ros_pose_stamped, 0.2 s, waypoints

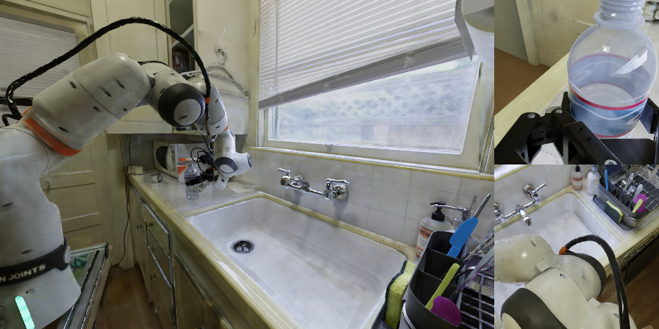R 420 472 288, -64 67 -39, 72 69 0, 62. Camera 240 -533 566, 44 88 -18, 90 -44 0
pose: {position: {x: 0.4197, y: 0.4724, z: 0.2880}, orientation: {x: -0.325, y: -0.766, z: -0.218, w: 0.509}}
gripper: {position: 0.0620}

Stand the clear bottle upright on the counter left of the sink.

pose: {position: {x: 0.4308, y: 0.4846, z: 0.2966}, orientation: {x: -0.326, y: -0.750, z: -0.230, w: 0.527}}
gripper: {position: 0.0219}
